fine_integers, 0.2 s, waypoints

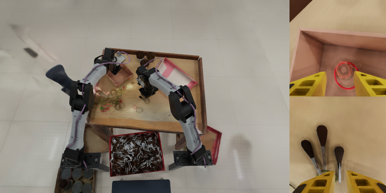R 379 -70 28, 1 1 -100, 51 -86 -1, 13. L 601 143 44, 57 -16 -81, -62 -73 -29, 33. Camera -107 -20 970, 46 -3 -89, -2 -100 2
37869,-7034,2784,-30197,-8278,-251,1335,60053,14346,4381,-26921,11264,-9506,3280

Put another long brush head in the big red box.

37994,-6995,972,-30365,-8181,274,1301,60093,14444,9724,-26744,11205,-9860,3221
